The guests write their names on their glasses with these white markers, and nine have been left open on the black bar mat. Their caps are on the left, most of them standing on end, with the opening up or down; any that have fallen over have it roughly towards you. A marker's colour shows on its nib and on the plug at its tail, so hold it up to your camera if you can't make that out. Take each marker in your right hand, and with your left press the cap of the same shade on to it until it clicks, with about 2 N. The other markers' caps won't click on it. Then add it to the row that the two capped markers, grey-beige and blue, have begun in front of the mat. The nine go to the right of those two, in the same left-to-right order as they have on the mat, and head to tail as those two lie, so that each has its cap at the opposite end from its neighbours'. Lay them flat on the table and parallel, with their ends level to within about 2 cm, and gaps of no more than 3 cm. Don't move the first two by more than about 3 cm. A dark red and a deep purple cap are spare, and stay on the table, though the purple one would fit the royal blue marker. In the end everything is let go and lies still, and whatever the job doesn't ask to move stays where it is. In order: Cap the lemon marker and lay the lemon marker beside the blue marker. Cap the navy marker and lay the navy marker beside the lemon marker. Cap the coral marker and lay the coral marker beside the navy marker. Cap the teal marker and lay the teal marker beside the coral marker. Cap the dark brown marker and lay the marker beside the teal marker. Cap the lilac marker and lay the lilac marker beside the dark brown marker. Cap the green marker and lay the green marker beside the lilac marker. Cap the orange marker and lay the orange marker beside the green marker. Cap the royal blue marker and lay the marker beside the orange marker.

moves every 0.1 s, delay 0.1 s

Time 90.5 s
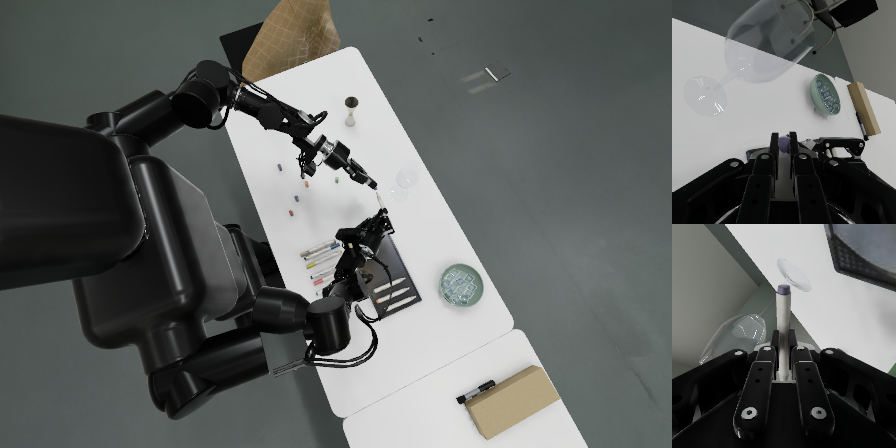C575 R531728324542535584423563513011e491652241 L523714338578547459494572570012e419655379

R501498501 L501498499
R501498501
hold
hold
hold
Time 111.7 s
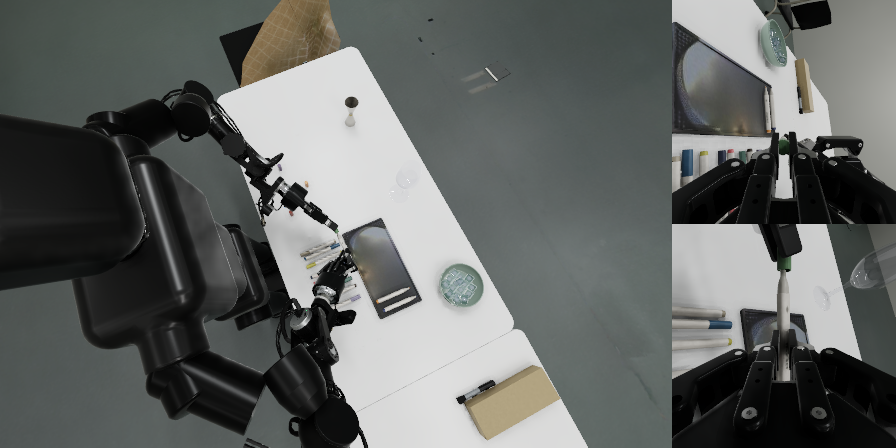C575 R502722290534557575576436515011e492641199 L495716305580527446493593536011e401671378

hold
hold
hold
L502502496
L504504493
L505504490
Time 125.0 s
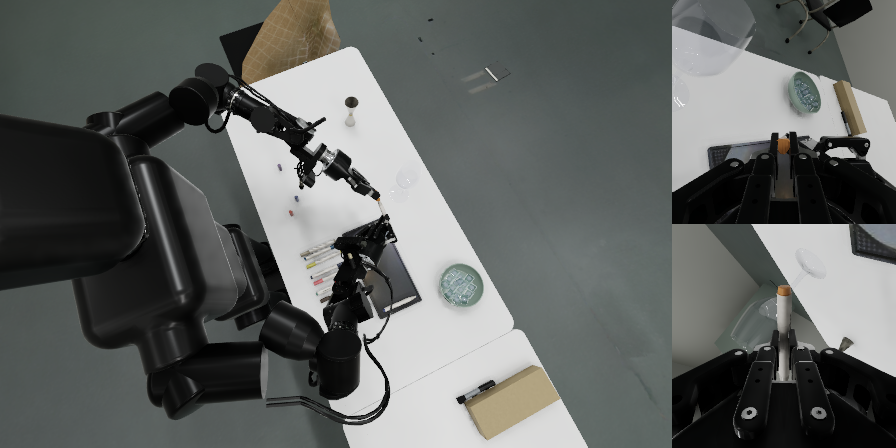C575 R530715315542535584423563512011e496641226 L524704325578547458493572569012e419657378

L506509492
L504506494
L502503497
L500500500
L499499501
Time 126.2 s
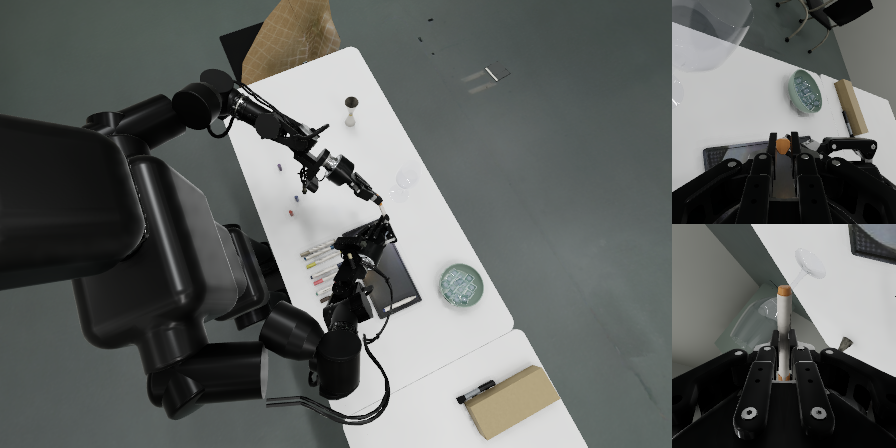C575 R530715315542535584423563512011e496641224 L526707323578547458493572569027e419658377

R496506481 L486493508
R491513464498504508500e499501467 L468501514503500501500
R487516452496506514500e498497456 L453511518506500502500
R489516448493511521500 L448521518514502506500
R489515452491515526500 L450524515520504508500
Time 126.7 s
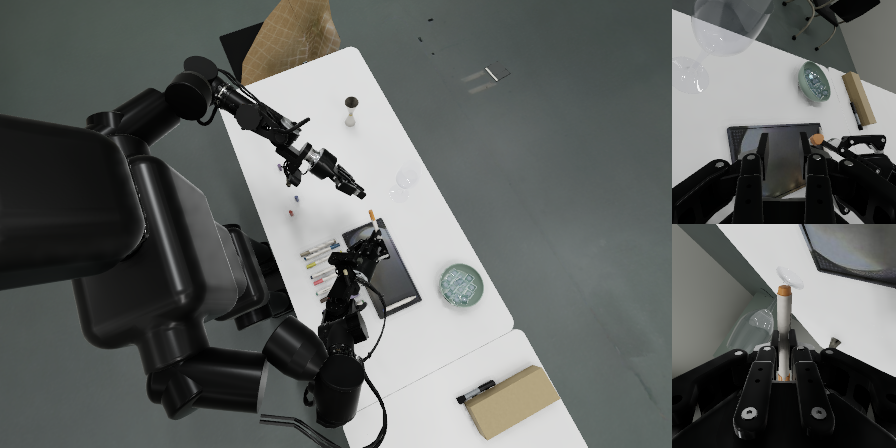C575 R523722298540548579413547515011e495639213 L508710330575555464491564577030e410655383

R489509460492516526500 L453522513522505508500e484489510
R490509461491517525500 L454523512521506509500e489490507
R490509461490519524500 L454524511520507511500
R490508462490520523500e492489480 L454524513521507512500
R488508462490521521500e493492483 L455522513521508512500
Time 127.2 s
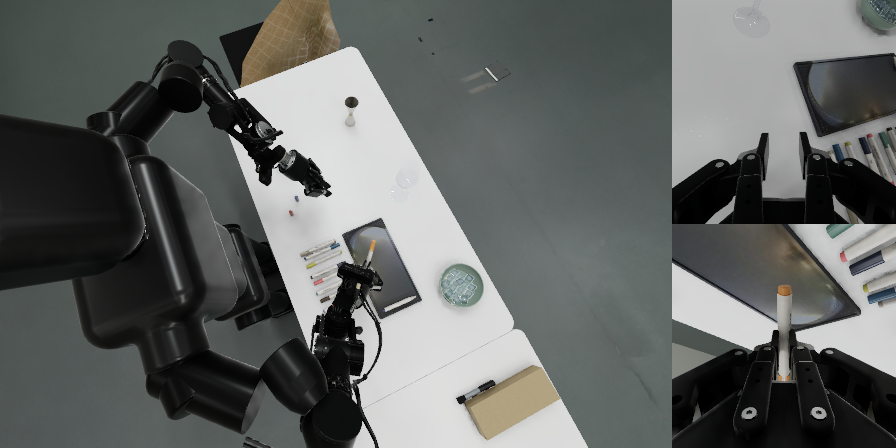C575 R516728278532577555409508540011e493630203 L484723337560578483492527596030e406647387

R488510460489523520500 L455523512520509512500
R488511461488523519500 L455523512516508510500
R489509463488524517500 L455522515514508509500
R489511461487525515500 L466517512508505505500
R488512460486525514500 L477511507503502502500
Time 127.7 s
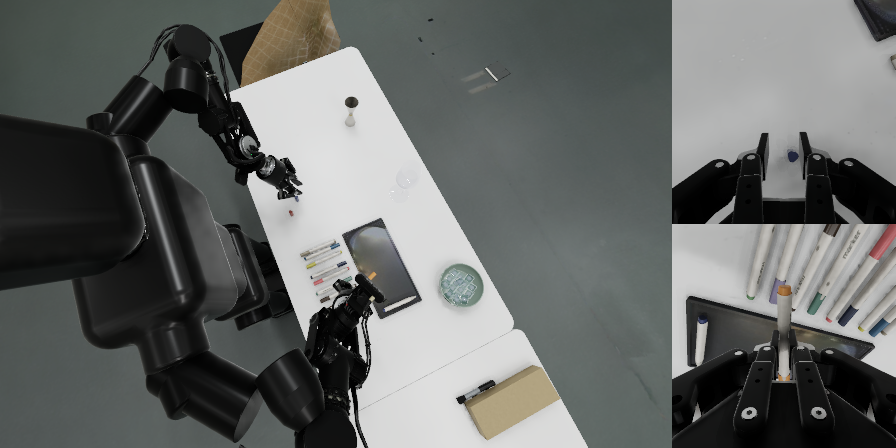C575 R509733260521594528432493573011e491628199 L463734343545589498501502600030e413636386

R487518459487521511500 L488506504e506493497
R487523459489517507500 L495503501e510490495
R488527466493510504500 L501499500
R491527478497504502500e504506508
R495522488e505504513
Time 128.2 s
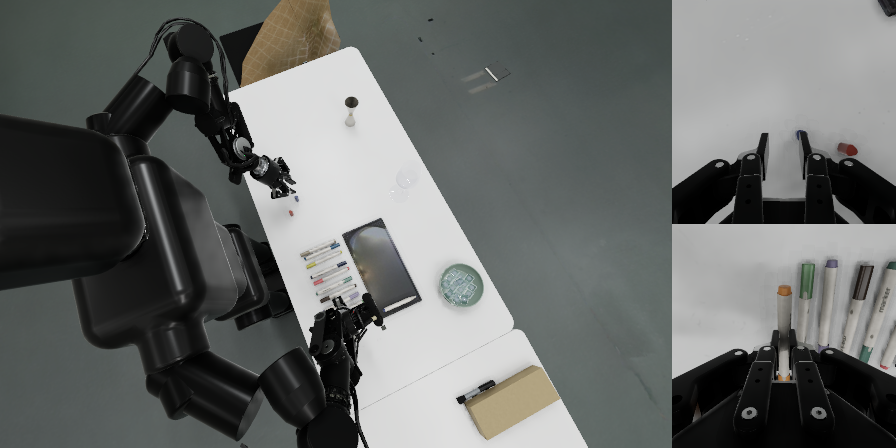C575 R503745242512599507458499591011e492631200 L459736345544590499501500600030e416633384

R499515495 Le512490492
R501510499500500500514 Le515487490
R499509497499500501514 L502499500
R500505496499501501510e502499507
R499502497e501497505
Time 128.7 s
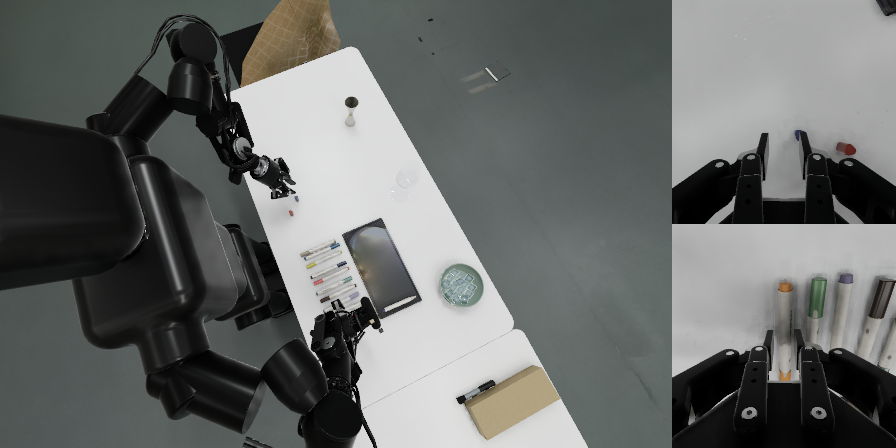C575 R502749241511599506458499591023e493632203 L459736344544590499502500600030e418630383

R502500498
R501500498
R501500498
R501500498
hold
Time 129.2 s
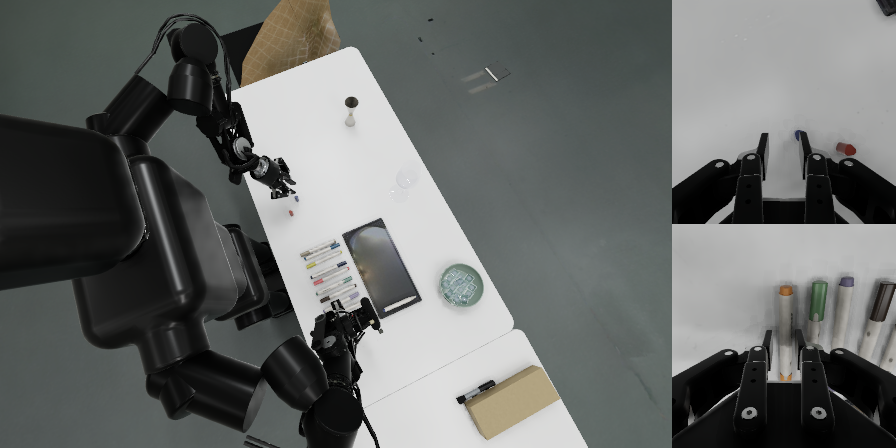C575 R503750241511599506458499591024e493631204 L459736344544590499502500600030e419630382

R501491499
R501483499
R512481503502512499500
R522483505504524499500
R524488505506533499500e499493500
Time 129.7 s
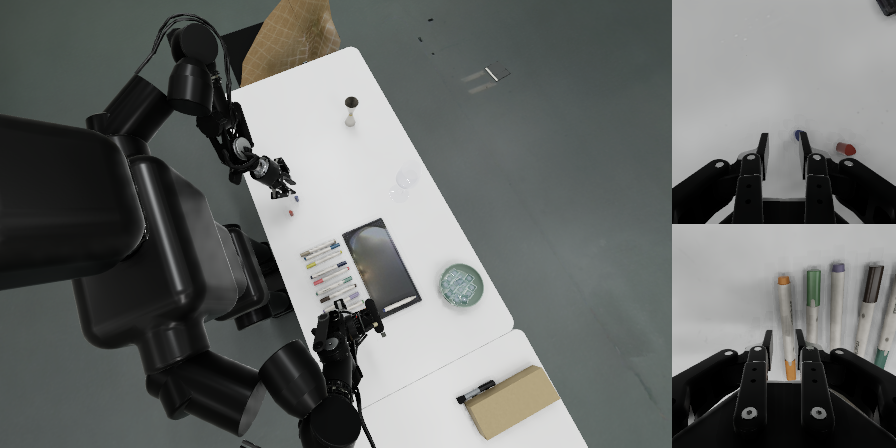C575 R506743242511599506474497597024e492628202 L459736344544590499502500600030e419630382

R520493504507538500500e500496501
R517496503506538500500
R515497503507539500500
R512499502508540501500
R512499501508539502500
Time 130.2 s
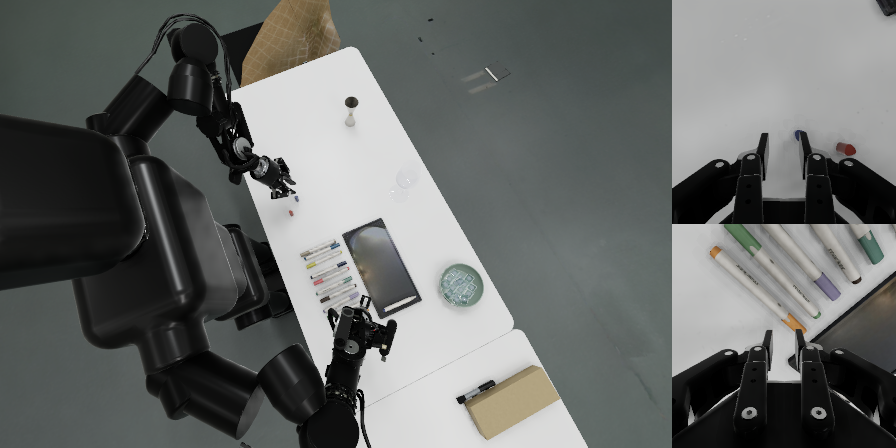C575 R515740244516598510546484587024e492629200 L459736344544590499502500600030e419630382

R513499501508539502500e499505496
R513499501508540502500e499506496
R514499502509539502500
R513500502510539502500
R512501499509539503500
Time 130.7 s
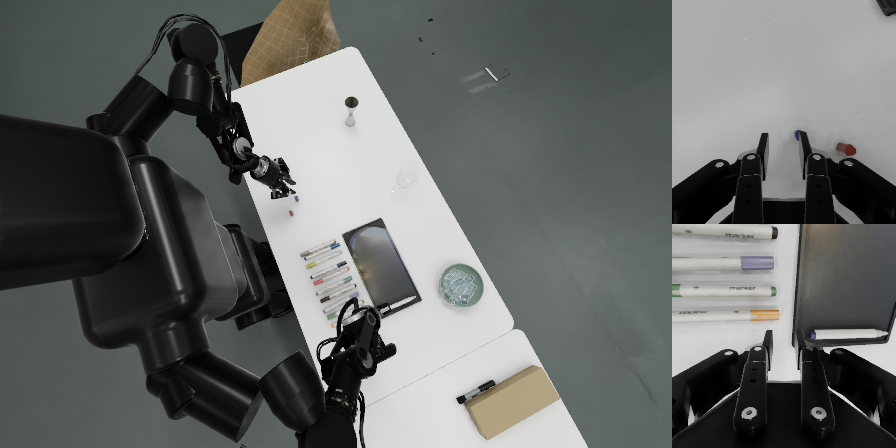C575 R522739246521597513593476530024e490634196 L459736344544590499502500600030e419630382

R511501500509539504500
R512501500510539504500
R512501500510539504500
R512502499510539504500e498508498
R512502500511538504500e500505500
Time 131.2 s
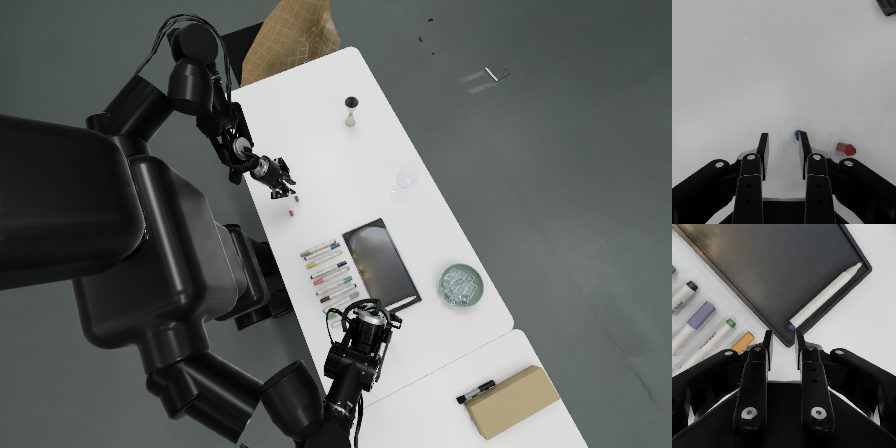C575 R528739248524596516588486455024e489641193 L459736344544590499502500600030e419630382

R516499502511535504500
R518498504511534504500
R517500503507523502500
R515501503503512501500
R509501502501505501500e505494509
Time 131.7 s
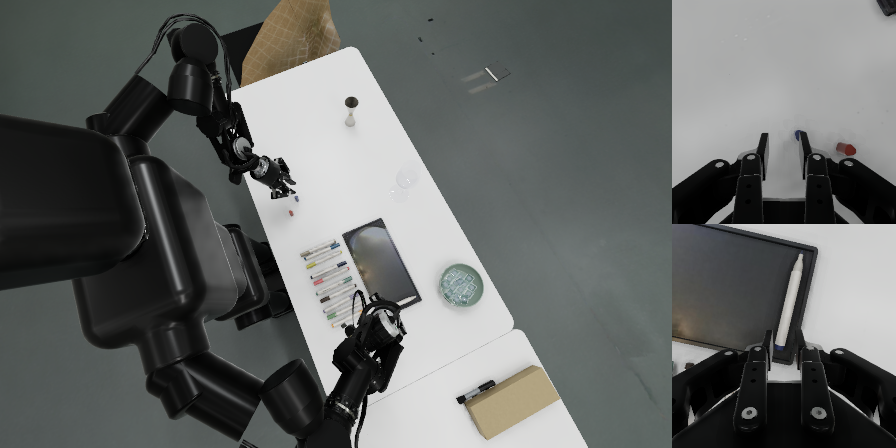C575 R537738249527595518556500417024e489643194 L459736344544590499502500600030e419630382

R503500501e504492506
R502498501
R502499501
hold
hold
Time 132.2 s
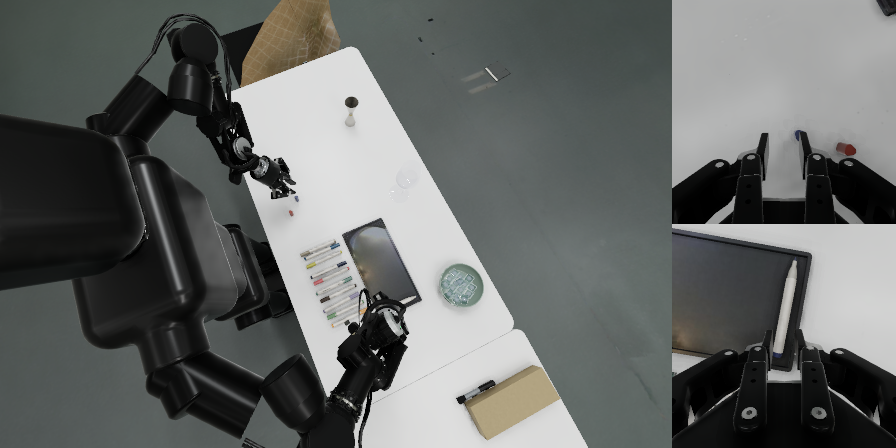C575 R538738249527595518556500417024e491643197 L459736344544590499502500600030e420631382

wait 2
R506503504498500503500 L503505493
R512506508497500505500 L506509486
R513513511496500507500 L505520487
R510521508494500509500e514499553 L503529492e522518483
R507519506496500505500 L499526497e520511483
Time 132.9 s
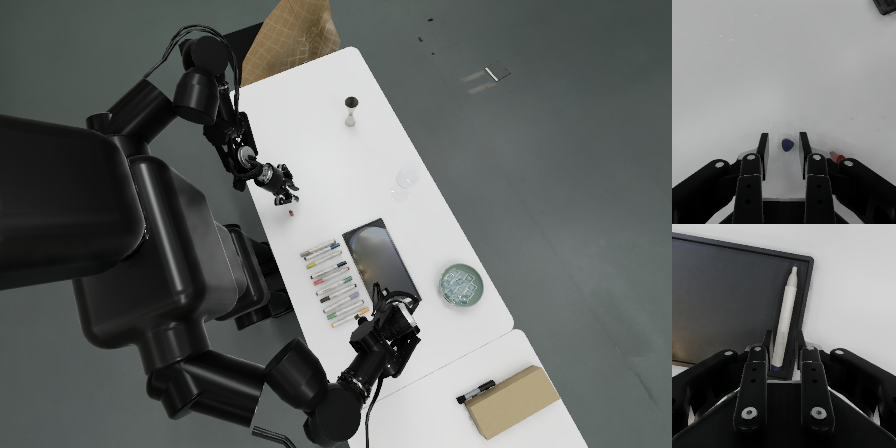C575 R541743251517598513555502416024e493644205 L461742340544590499501501600030e424635379

R509510505498498498500 L498518500
R502509502 L499510501
R498509498e501498510 L499507500
R499504499500500500483e501496508 L500504499500500500477e508498492
R500500500500500500483 L500500500500500500477
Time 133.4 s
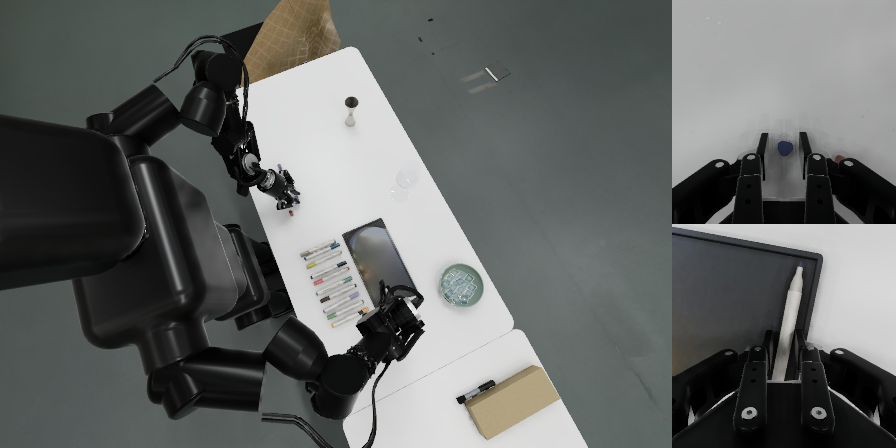C575 R542748253516598511556501417017e495644216 L461749340544590499501501600021e429639374

R500500500500500500491 L500500500500500500486
hold
L498501499
R500500499500500500514 L499500500500500500520
R500500499500500500514 L499500500500500500520
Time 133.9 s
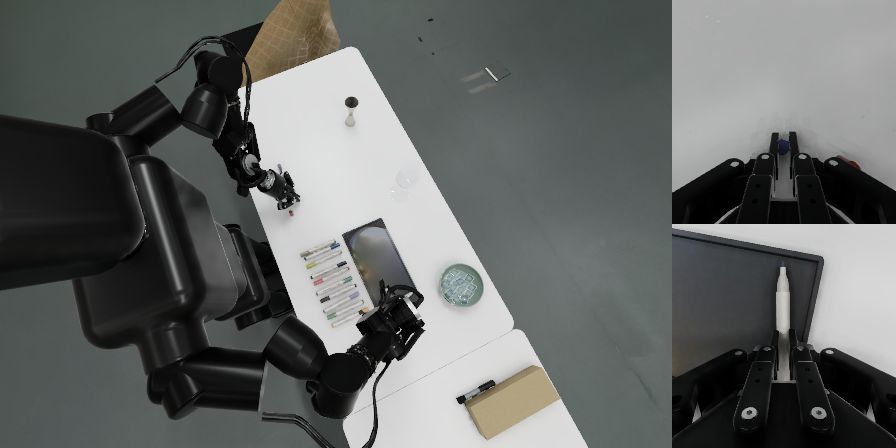C575 R542748253516598511556501417014e496643216 L461749340544590499501501600016e430636373

R500488500500500500510 L499489500500500500515
R500477500 L499478500e504475496
R502471500e501473498 L501472500e503469495
R502471500e500472499 L502471500
R503481500 L501483500
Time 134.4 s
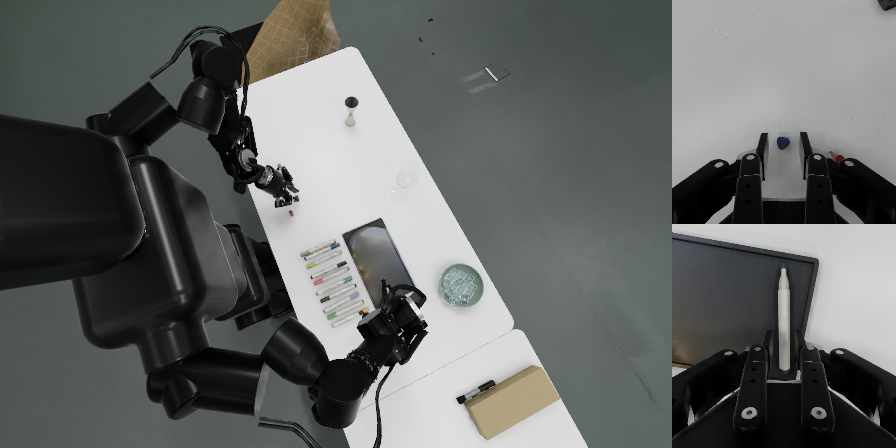C575 R542739253515598511556501417024e496637215 L461739340544590499501501600030e431630372

R502493501 L501494500
hold
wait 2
R496501498500502500500 L499499502
R493501497500505499500 L498498504
R491502495501510497500 L496497508
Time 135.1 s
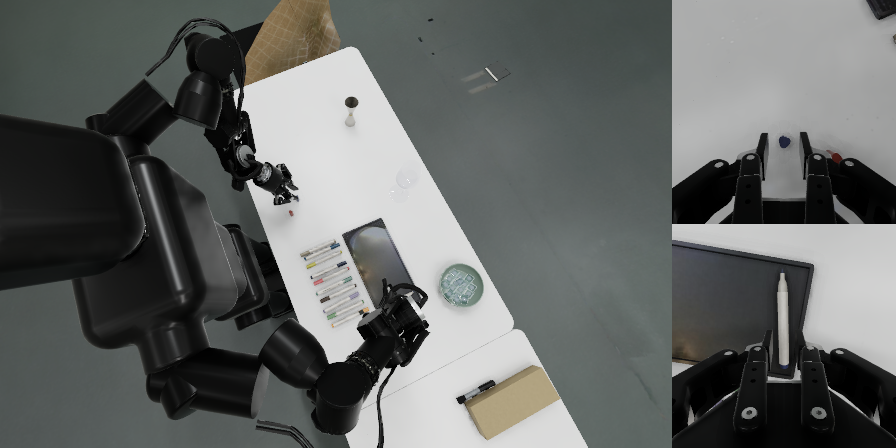C575 R541737252516598511554500416024e495633213 L461738340544590499501501600030e430626373

R489501495502514495500 L494496511
R489501494502511497500 L495496510e498489499
R490501496501506499500 L497497507e501490497
R496501497 L499499503
R498501500e499504495
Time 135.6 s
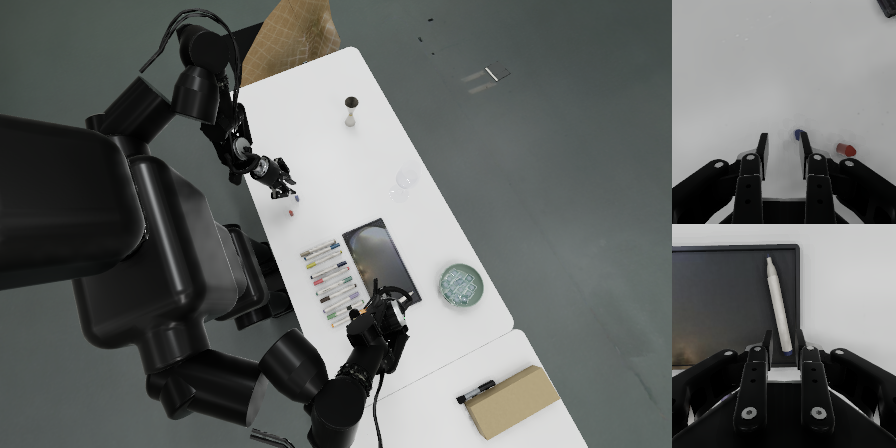C575 R537738250523597509539500408024e494632208 L459736345544590499501500600030e428623373

hold
hold
hold
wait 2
R494499492
R487498485
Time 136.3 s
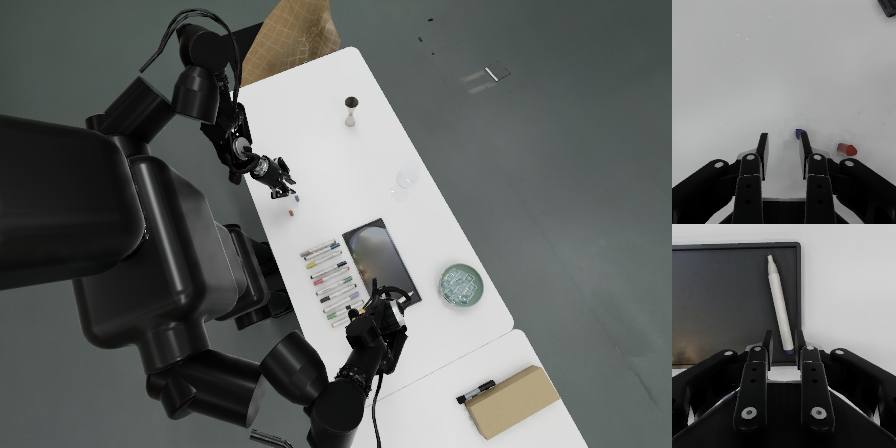C575 R536738249523597510539500408024e493632204 L459736345544590499501500600030e428623373

R475495469
R466493458
R471494464
R481495476
R493497490e491500485
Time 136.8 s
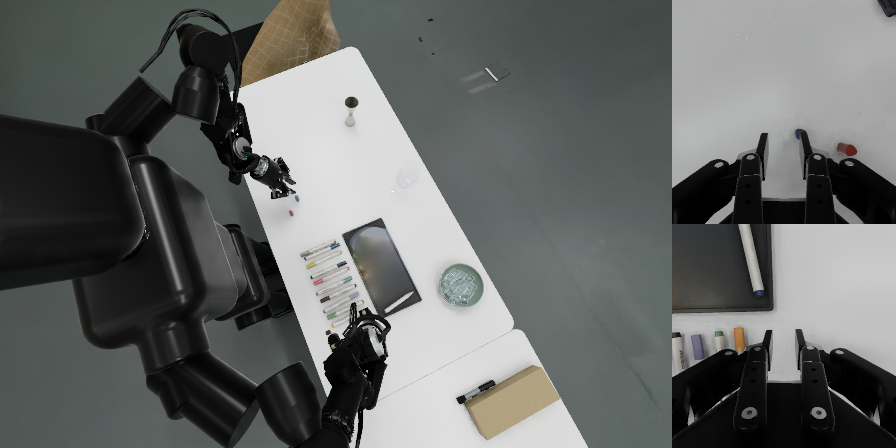C575 R523736234523597509539500408024e488628192 L459736345544590499501500600030e428623373

R498499497e496502493
hold
hold
hold
R505502505 L502500496
R511503511500499500500 L503501492
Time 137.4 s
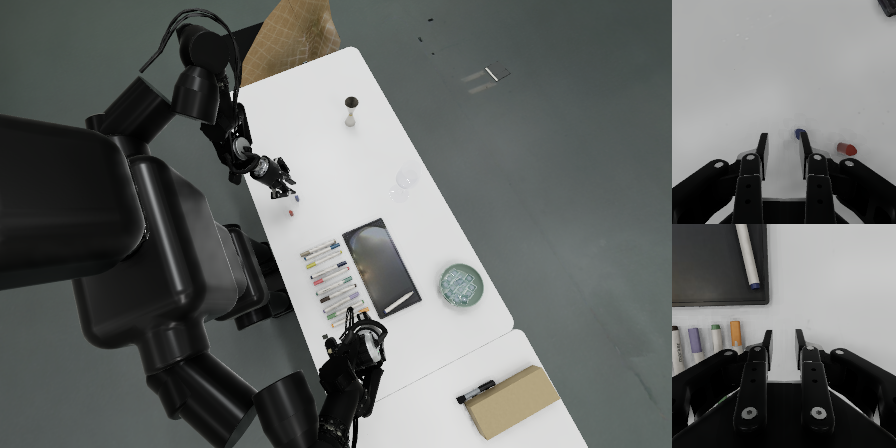C575 R523736233523597509538500408024e488629192 L459736344544590499501501600030e429624373

R523506526499493502500 L505510489500501500500
R532508536498489503500 L506519489
R537511540499488502500 L504522494
R535515538499488503500 L502520498
R524518527499492502500 L501516500
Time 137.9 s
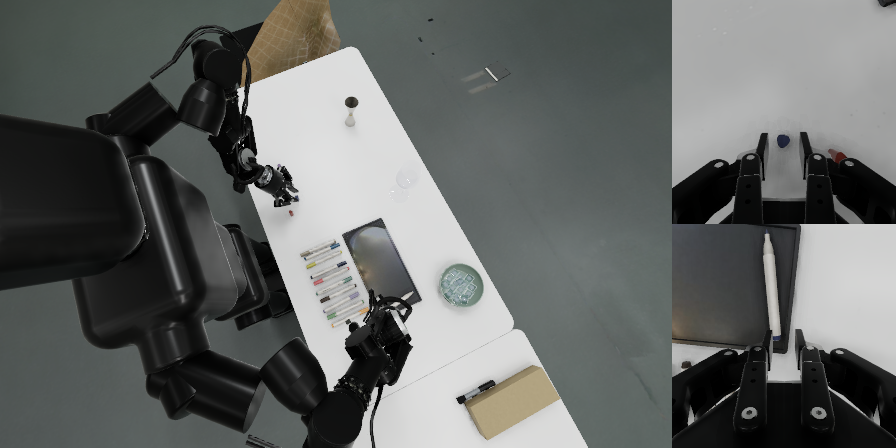C575 R538740248516598511554500416024e494635206 L461744340544590498502501600030e433630370

R515519519499497500500 L500512500
R505518508 L501509501
R501514503 L501507501
R500510500e501501511 L501505501
R500507501e501499511 L501504501e504501495
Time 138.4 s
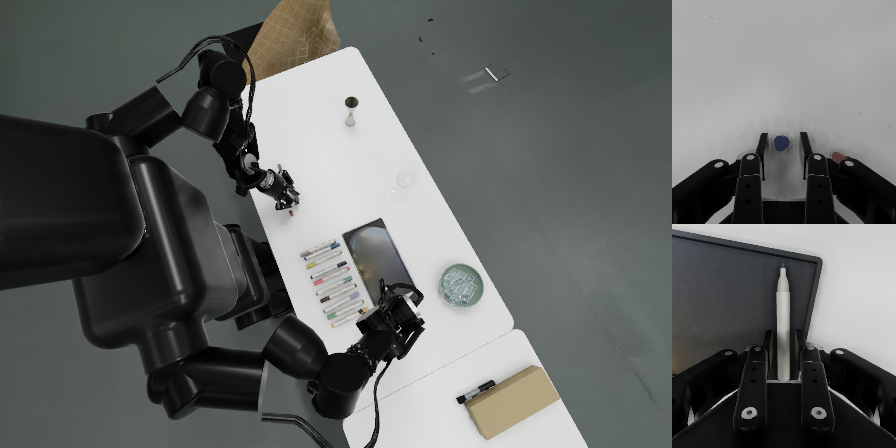C575 R542748253515598510555500417024e496642217 L460749339543590498502501600030e434635369

R502501502500499500483 L501502501500500500476e503499496
R501499503501499500483 L502500502501500500476
R501500501500500500490 L502499502501500500486
R500500501 L502499502
L502499502
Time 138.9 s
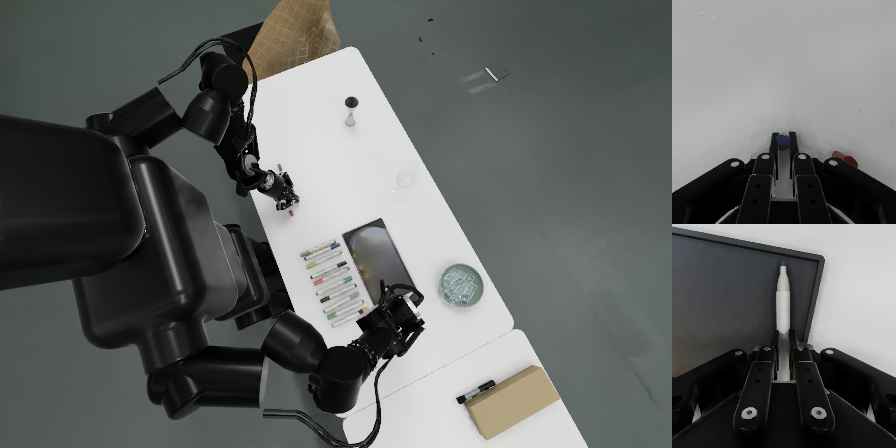C575 R542749253516598510556500417011e496642219 L460749339543590498503501600011e435635368

L501500502
R500500501500500500504 L501500501
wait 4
R500490500 L500492500
R500480500 L500484500
R492468509503492497500 L506470494495498497490
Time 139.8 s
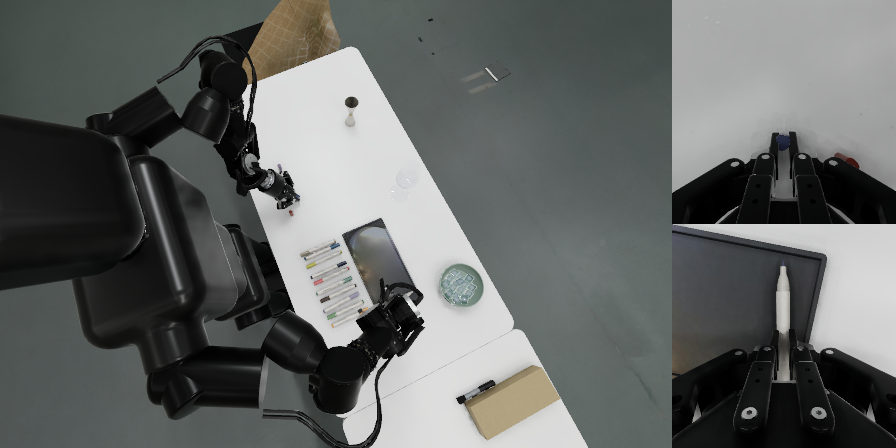C575 R541747253515598510556500417011e496640218 L461747340543590499502500600011e434633369

R482461518505485494500 L512459489491495494490
R476468522508477490500 L517462484484492490490
R476477522509471487500 L520469481478490487490
R472486520509470486500e493485480 L519476482474489487490e464517533
R473489522509470484500 L518480481472489488490e461526531
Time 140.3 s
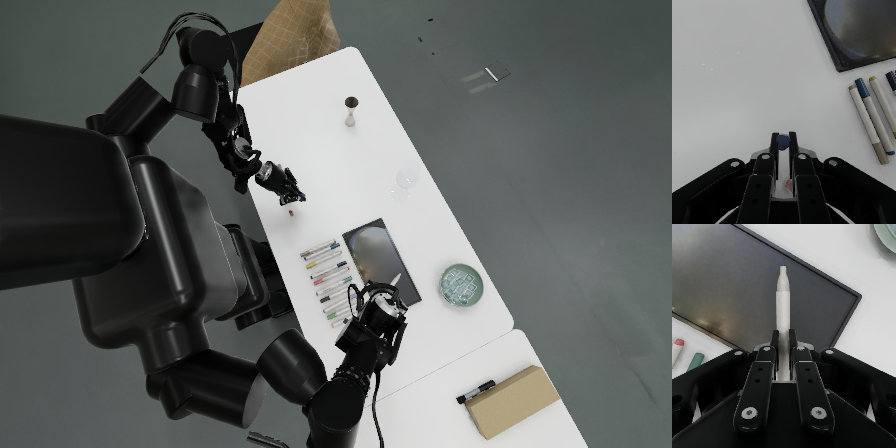C575 R531732264526591531586494449011e494627208 L470728331561577479492532594011e423628378

R471491521507470482500 L519483483471489490490
R471492522506472481500 L520483483471491491490
R471493522506473479500 L521484482471492492490
R471494522506474478500e501511497 L521485482470494493490e472541507
R468495522504476478500e503516501 L522486479471496494490e476544503
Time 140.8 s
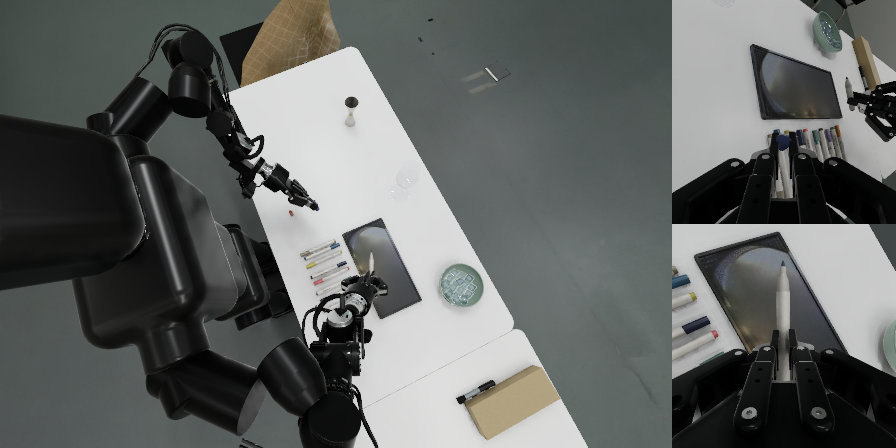C575 R519727275535576555593463492011e493627204 L480719321575550457489574566011e411641386

R467495523504478477500 L522488481472496495490
R467496523503484483500 L520492477481498497490
R469497522501491491500 L518496478490499499490
R478495520501495496500e500517498 L513498480495500499490e497524491
R485494517e498516491 L508503485e492525492
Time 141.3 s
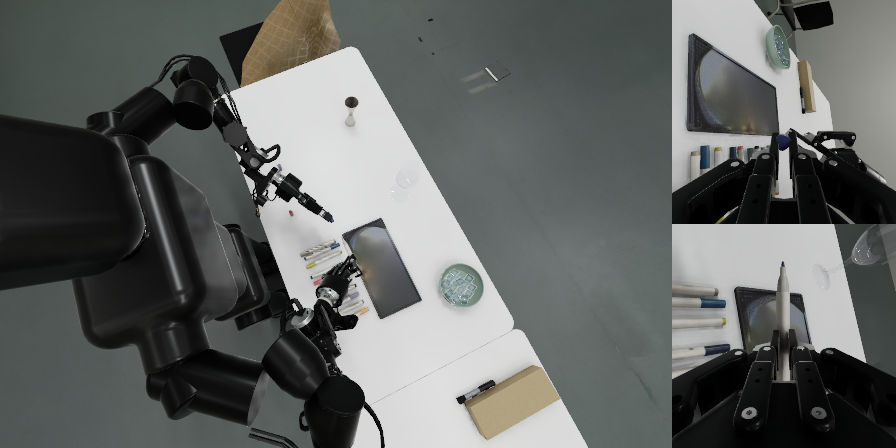C575 R505723287538561570575436515011e495634208 L491714311580528446493593537011e408656384

R494499505 L503504494
R497501501 L500501497
hold
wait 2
L499501498500501500490
L498502497500502501490
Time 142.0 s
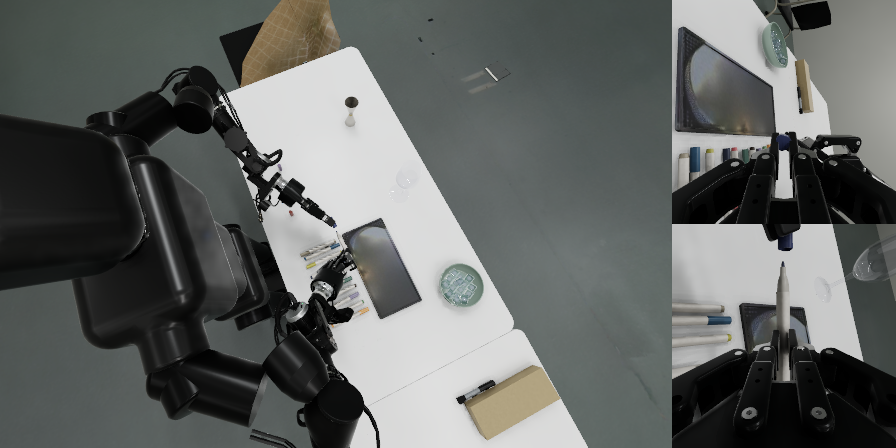C575 R502723290538560570575436515011e494637207 L492715308580527446493593536011e406663382

L500503496
L502503495e492513496
L502503495e490516495
L503503496
L502501496
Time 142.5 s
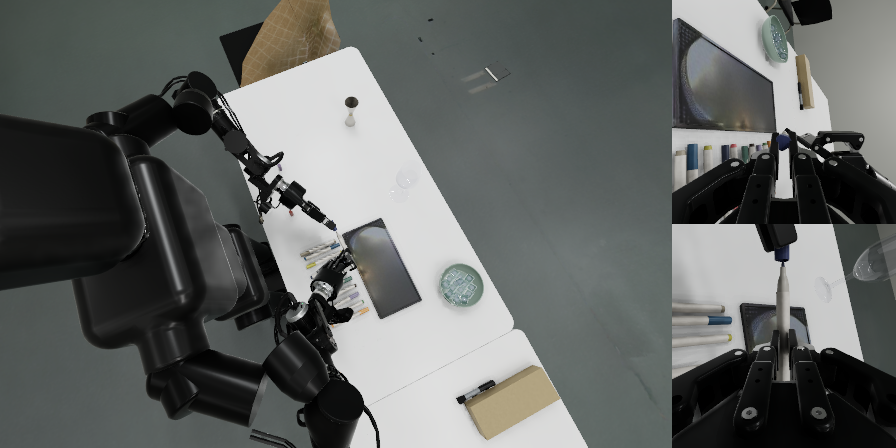C575 R502723290537561570575436515011e494637207 L493716305579528445492593536011e404666381

L501497497
L501497499e493507498
L501498499e492509498
L501502498
L501504496
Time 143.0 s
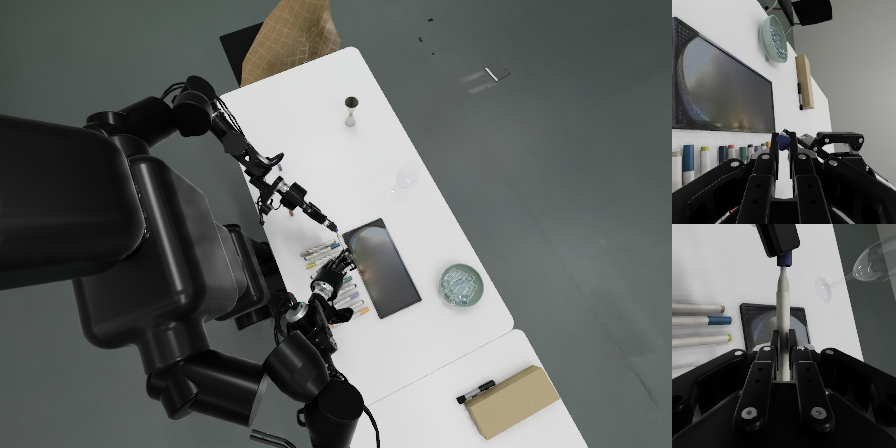C575 R502723290538560570575436515011e494637207 L493716304579528445492593536011e403668380

L501503498
hold
hold
hold
L502502496
L505503493
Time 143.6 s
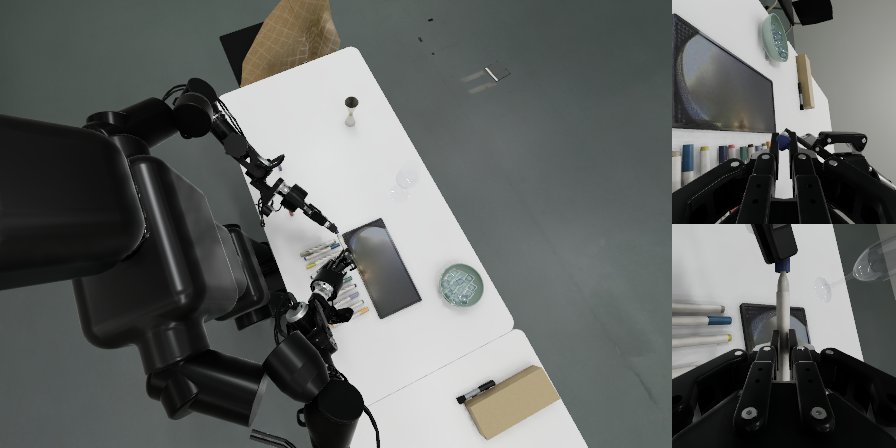C575 R502723290538560570575436515011e494637207 L494717303579528445492593536011e404670378

L506505490
L506505490
L504503493e499510493
L502502497e496508495
R498499502 L500500500
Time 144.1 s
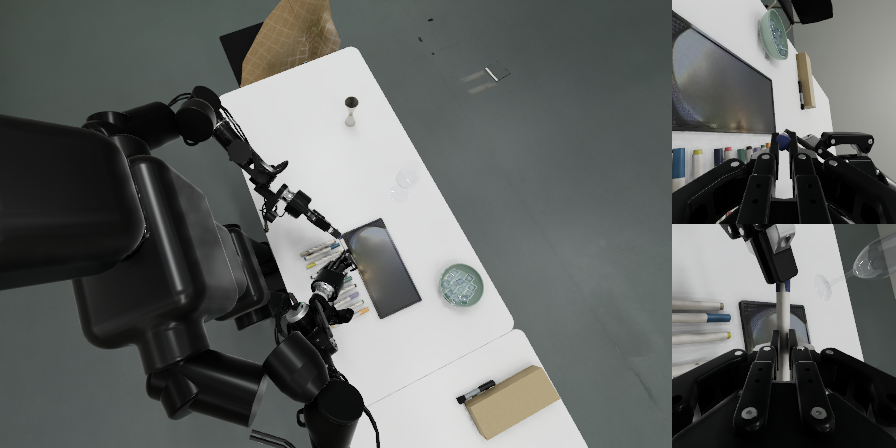C575 R503723290538561570575436515011e494637206 L497718300579528445493593536011e405673376

R498499502 L498500501
R498499502
R498499501
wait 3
L500499500500500500521
L500499500500500500521
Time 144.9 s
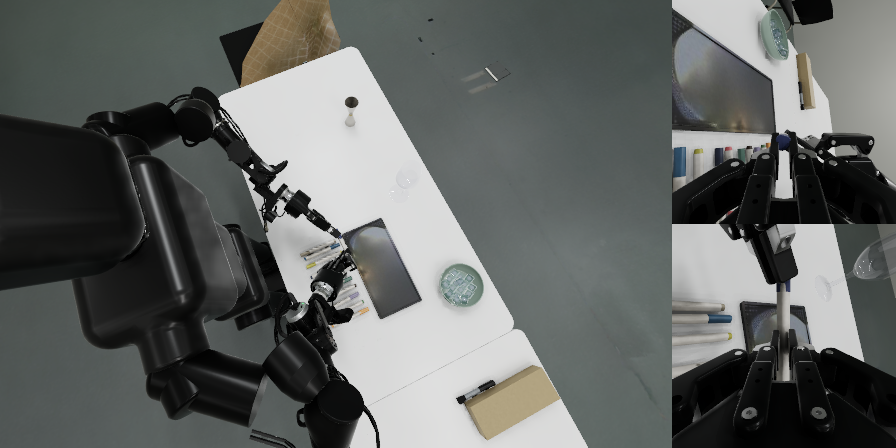C575 R502723290538561570575436515011e494637206 L496718300579528445492593536013e404673376

R503503491499500500500 L495498504500500500516
R507507480e492506475 L490496508
R510511467489494496500e490494470 L479493521
R512516454480489494500 L471491531
R515512458476483492500 L466492541e458478522
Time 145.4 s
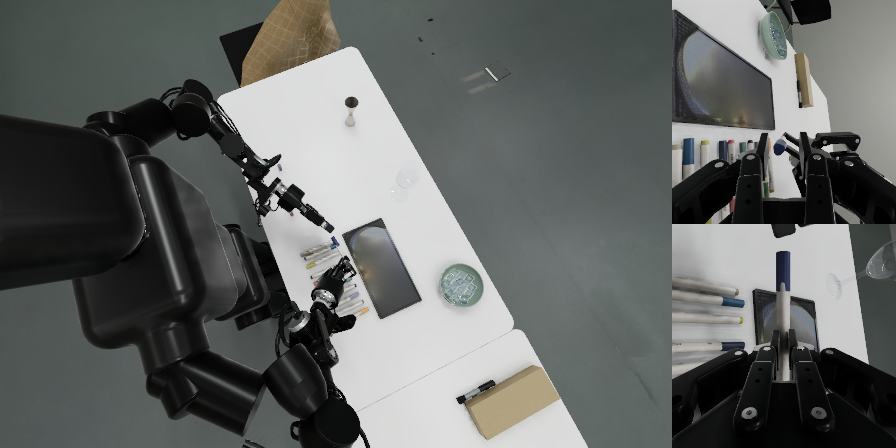C575 R502727280531569566571437533011e492634200 L488715308579527445493593536030e396668381

R515507466474478492500 L464491544e455474519
R516505470475475492500 L467492545
R515504471476474494500 L470493542
R514505470477473496500 L479495530
R513505472478471497500e501486517 L488497520
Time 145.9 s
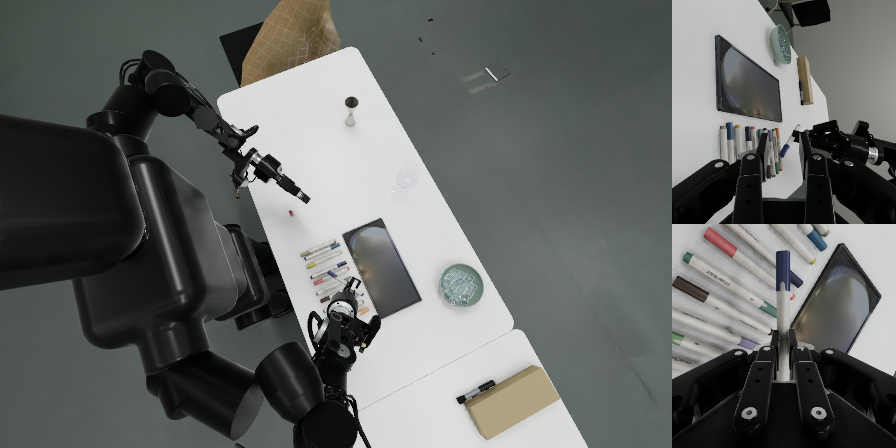C575 R505732263512591540536459584011e491621205 L472711327579528445492593536030e380656388

R513507471480470500500e503493518 L495498508
R512507472481470502500 L499499504
R512509470482470504500
R511510472483469506500
R511516468485472507500
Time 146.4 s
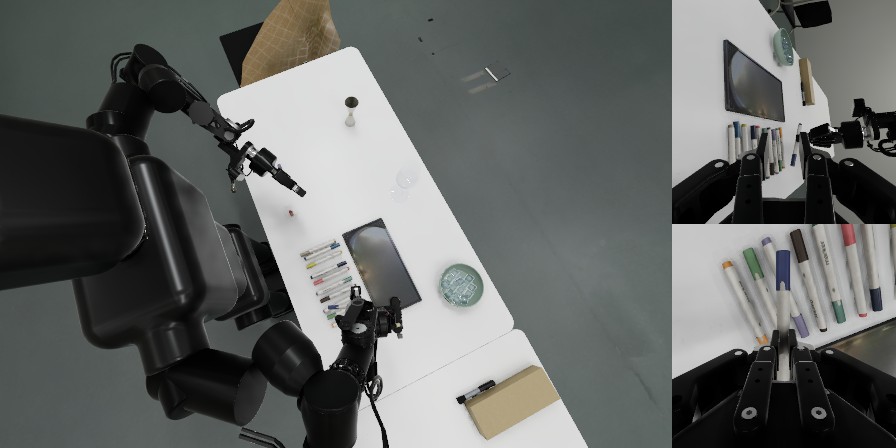C575 R508736248491599507481491598011e493620215 L471711329578528445492593536030e377654389

R510521467488475508500
R507525473493486505500
R504527483497496502500 Le496504498
R501521491 Le496504498
R500516496
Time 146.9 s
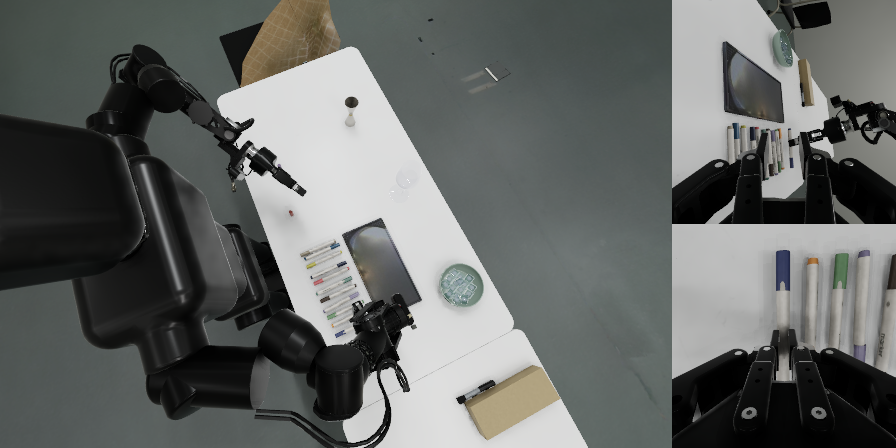C575 R511747237483598493458500591011e496630222 L471711330579528445492593536030e377654389

R501511499500500500514
R502508499500500500514
R502503500500501499510
R502501500
R502500500
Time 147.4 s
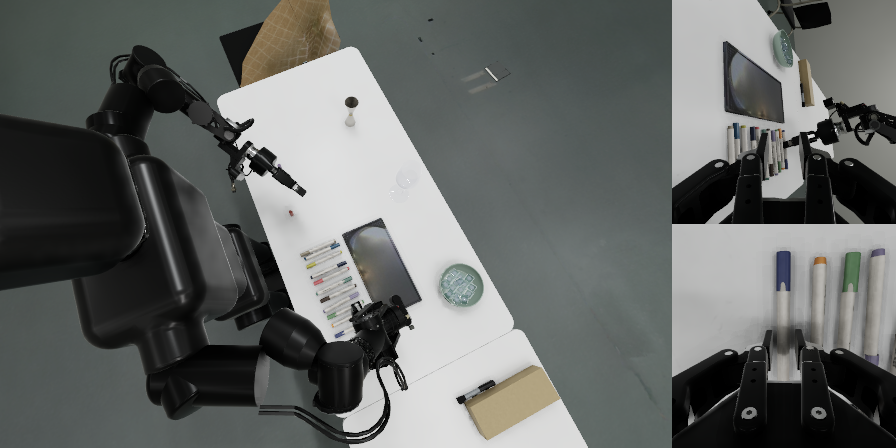C575 R511750237483598492457500591024e496634223 L471711330579528445492593536030e376654389

R503500500
R503500500
R503500500
R502500499
hold
hold
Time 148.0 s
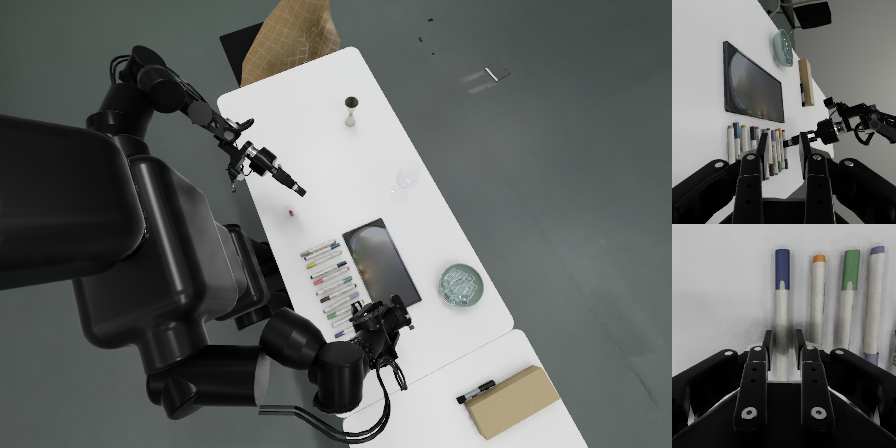C575 R511750237484598493458500591024e496633222 L471711330579528445492593536030e376654389

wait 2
R502492500
R503485501
R508475495507501499500
R512468487514501498500
R515469480519504496500
